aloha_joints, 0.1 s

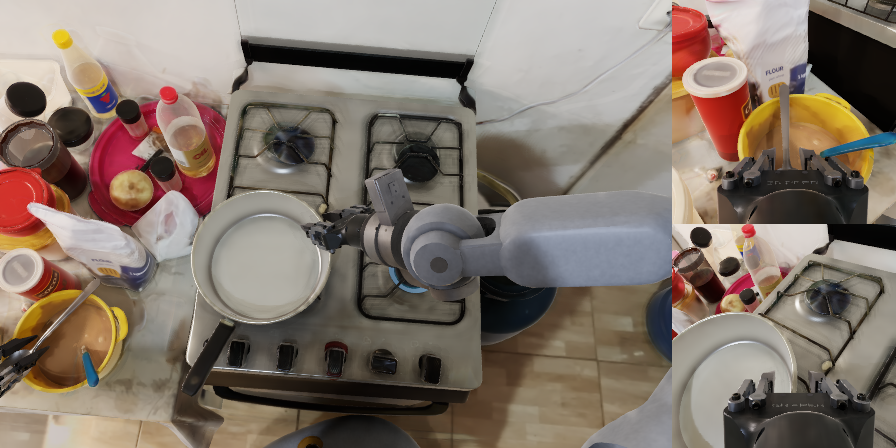R joints -155 -28 90 126 118 -7 38, 450 -128 242, 55 34 -76, 24 -94 -24, 40. L joints 160 19 -61 -74 -74 -30 34, 446 375 100, 42 -65 -63, -83 -55 0, 29. Camera 149 -33 1041, 33 -15 -93, -34 -94 3
[2.794, 0.338, -1.061, -1.285, -1.290, -0.518, 0.602, 0.28, -2.711, -0.486, 1.573, 2.202, 2.057, -0.118, 0.658, 0.39]

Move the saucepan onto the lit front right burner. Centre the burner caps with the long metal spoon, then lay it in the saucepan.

[2.802, 0.377, -1.026, -1.266, -1.326, -0.549, 0.585, 0.21, -2.721, -0.520, 1.559, 2.172, 2.055, -0.097, 0.652, 0.29]
